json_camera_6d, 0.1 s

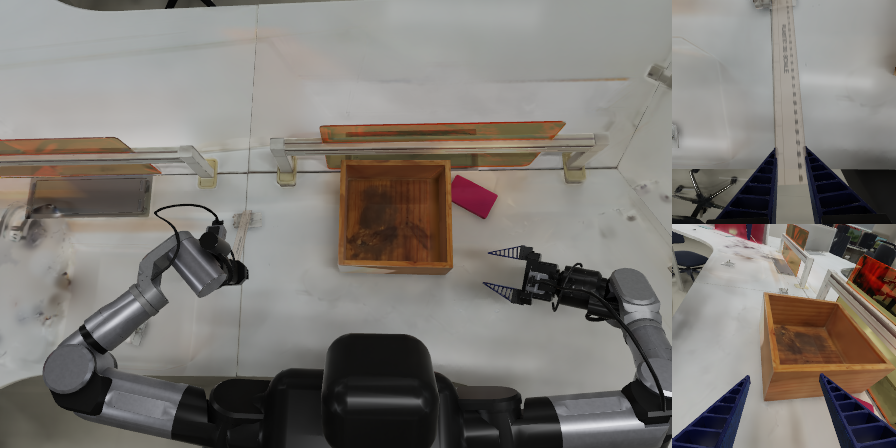R 367 107 1160, -88 -16 44, 16 -99 -2, 71. L -257 135 1188, 5 18 98, 100 -6 -4, 28. Camera 1406, -6 -24 -97
{"right": {"position": [0.367, 0.107, 1.160], "rotation": [-0.441, -0.054, -0.896, 0.164, -0.986, -0.021], "gripper": 0.071}, "left": {"position": [-0.257, 0.135, 1.188], "rotation": [-0.054, -0.982, 0.181, 0.997, -0.063, -0.044], "gripper": 0.028}}

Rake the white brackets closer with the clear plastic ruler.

{"right": {"position": [0.367, 0.107, 1.159], "rotation": [-0.441, -0.054, -0.896, 0.164, -0.986, -0.021], "gripper": 0.072}, "left": {"position": [-0.271, 0.110, 1.191], "rotation": [-0.048, -0.971, 0.232, 0.997, -0.061, -0.048], "gripper": 0.000}}
